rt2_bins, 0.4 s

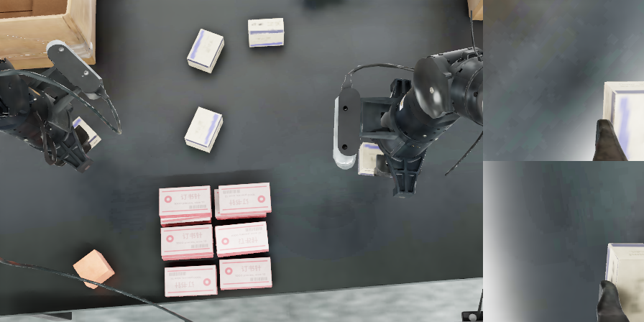R 246 -162 77, -2 13 -99, 99 -11 -3, 35. L 289 247 75, 11 -11 -99, -73 -68 -1, 36. Camera -3 -1 853, 31 3 -95, -3 -100 -4

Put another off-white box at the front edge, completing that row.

0 56 118 124 146 123 148 181 128 128 128 128 128 128 182
